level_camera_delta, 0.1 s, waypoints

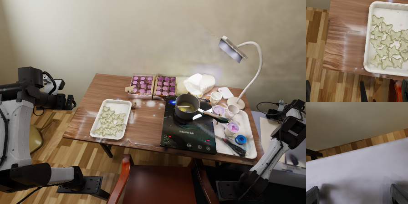R 863 897 576, 22 86 46, 92 -3 -39, 75. L -417 535 414, -1 87 49, 100 1 0, 98. Camera 847, 0 78 62, 100 0 0

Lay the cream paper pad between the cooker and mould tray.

R480509470486499509499 L500500500
